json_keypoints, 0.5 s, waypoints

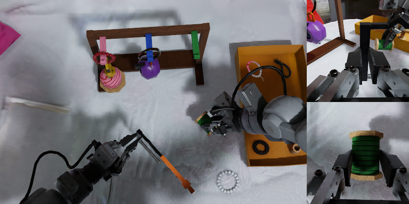R 477 -95 75, 16 49 -86, 70 -67 -25, 38. L 401 94 180, 70 -69 -20, -70 -71 -1, 12. Camera 146 40 1229, 32 2 -95, 7 -100 0
{"right": {"points": [458.6, -153.0, 178.2, 457.1, -75.4, 82.2, 497.6, -113.8, 67.8]}, "left": {"points": [316.9, 176.2, 203.6, 389.8, 82.5, 179.6, 412.2, 105.3, 180.0]}}

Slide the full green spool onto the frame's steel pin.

{"right": {"points": [412.4, -136.4, 202.2, 405.7, -56.6, 112.3, 418.5, -68.7, 102.8]}, "left": {"points": [316.8, 176.1, 203.5, 393.8, 86.7, 179.6, 407.8, 101.0, 179.7]}}
